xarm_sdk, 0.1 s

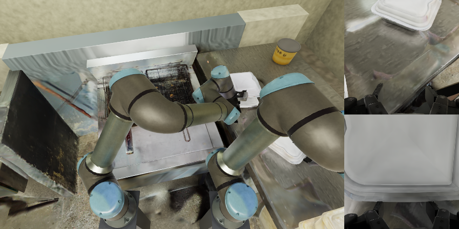R 249 -679 38, -6 -6 -100, 70 -71 0, 69. L 451 -342 91, -20 -46 -87, -92 39 1, 69. Camera -150 -7 982, 57 2 -82, 1 -100 -1
right.set_servo_cartesian([249.3, -679.1, 38.2, -180.0, 4.8, 44.5])
right.set_gripper_position(665)
left.set_servo_cartesian([450.8, -341.8, 90.6, 179.5, -29.9, -112.8])
left.set_gripper_position(666)

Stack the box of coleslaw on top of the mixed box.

right.set_servo_cartesian([265.1, -675.5, 37.0, -180.1, 1.6, 49.5])
right.set_gripper_position(667)
left.set_servo_cartesian([450.8, -341.8, 90.7, 179.5, -29.9, -112.9])
